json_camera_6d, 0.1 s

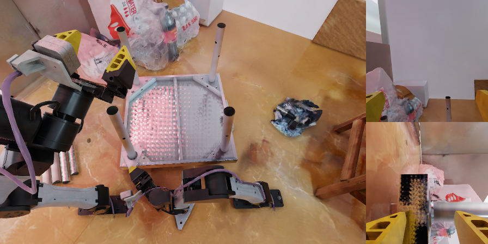R -203 203 834, -70 -61 37, -1 -52 -86, 51. L -149 -136 361, 36 -92 13, 93 34 -15, 94. Camera 900, 0 -51 -86
{"right": {"position": [-0.203, 0.203, 0.834], "rotation": [-0.715, 0.602, -0.357, -0.006, -0.515, -0.857], "gripper": 0.051}, "left": {"position": [-0.149, -0.136, 0.361], "rotation": [-0.095, -0.176, -0.980, 0.926, 0.345, -0.151], "gripper": 0.094}}

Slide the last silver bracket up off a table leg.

{"right": {"position": [-0.203, 0.203, 0.834], "rotation": [-0.717, 0.600, -0.357, -0.005, -0.515, -0.857], "gripper": 0.046}, "left": {"position": [-0.148, -0.136, 0.361], "rotation": [-0.094, -0.175, -0.980, 0.926, 0.346, -0.151], "gripper": 0.094}}
